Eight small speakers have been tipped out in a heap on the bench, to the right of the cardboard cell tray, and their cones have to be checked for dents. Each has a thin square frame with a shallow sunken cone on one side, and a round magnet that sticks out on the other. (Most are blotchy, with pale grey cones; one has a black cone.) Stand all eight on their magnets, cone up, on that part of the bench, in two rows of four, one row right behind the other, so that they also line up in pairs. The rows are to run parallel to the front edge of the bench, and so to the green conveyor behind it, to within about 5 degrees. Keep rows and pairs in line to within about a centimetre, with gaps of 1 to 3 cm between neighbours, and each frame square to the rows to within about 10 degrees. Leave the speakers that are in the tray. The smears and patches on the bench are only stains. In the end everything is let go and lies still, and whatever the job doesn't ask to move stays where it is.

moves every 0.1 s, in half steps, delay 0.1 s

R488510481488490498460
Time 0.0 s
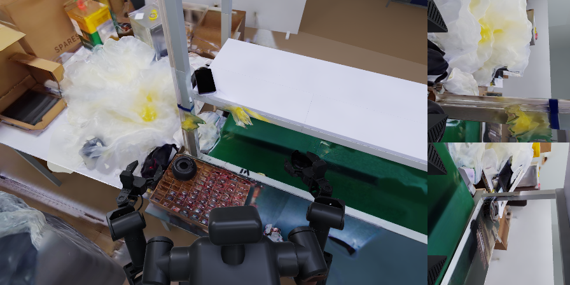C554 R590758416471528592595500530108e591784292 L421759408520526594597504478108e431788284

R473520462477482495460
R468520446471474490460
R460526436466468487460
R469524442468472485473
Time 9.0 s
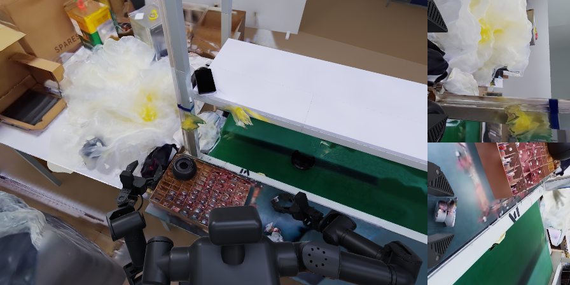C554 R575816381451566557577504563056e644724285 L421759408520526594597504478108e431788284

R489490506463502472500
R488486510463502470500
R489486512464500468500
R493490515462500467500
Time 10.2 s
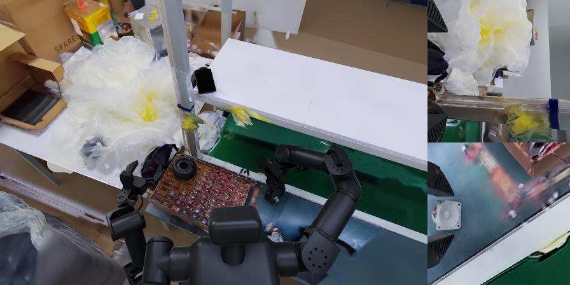C554 R573815382514596476586500552056e606704357 L421759408520526594597504478108e431788284

R500508502474504478500
R499508504481502484500
R502510498489502492500
R501514496
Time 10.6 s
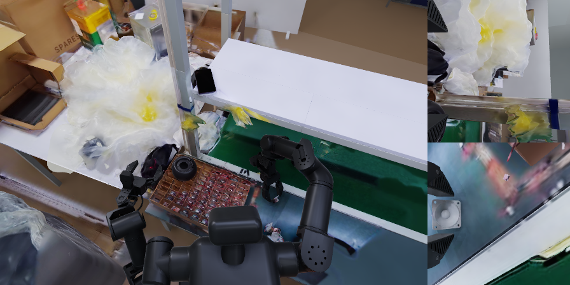C554 R573816383524589462586498551056e588708365 L421759408520526594597504478108e431788284

R501510494500500500476
R500504498500500502476e494492501
R500500498500500502483e492490500
R502500498500500498490
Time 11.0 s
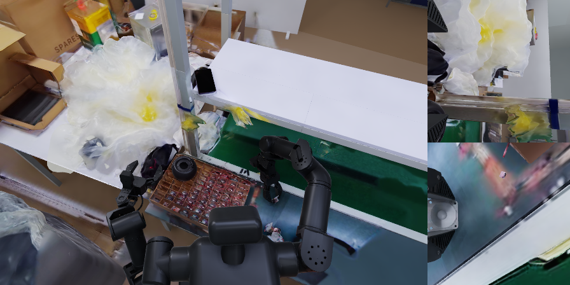C554 R573817382524590462587498550045e586708366 L421759408520526594597504478108e431788284

R498500498498500500490
R498500498498498500490
R498492498
R496482497
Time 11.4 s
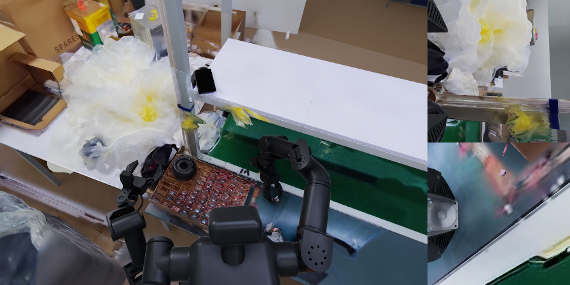C554 R574816382524589462586498550044e587706366 L421759408520526594597504478108e431788284

R498464500503498505490
R502452500507496508490
R501446506520490523490
R498446510531482537490e637444431
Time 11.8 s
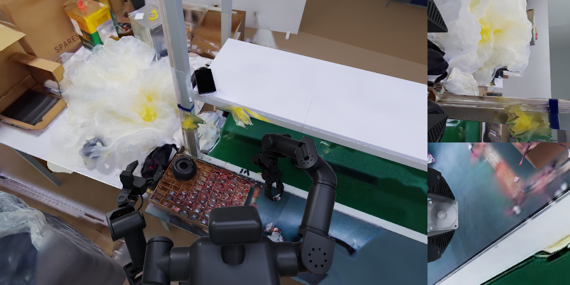C554 R574809383520593469584500554044e596701361 L421759408520526594597504478108e431788284

R497456505527484536490e626466426
R495468503522486529490
R496486499513492515490
R495492497503498505490
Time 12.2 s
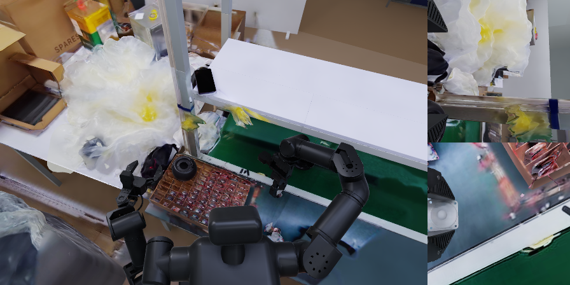C554 R575803384503599486578506562044e615696351 L421759408520526594597504478108e431788284

R495498497
R496498497
R496498499
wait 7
R502508500508494510490
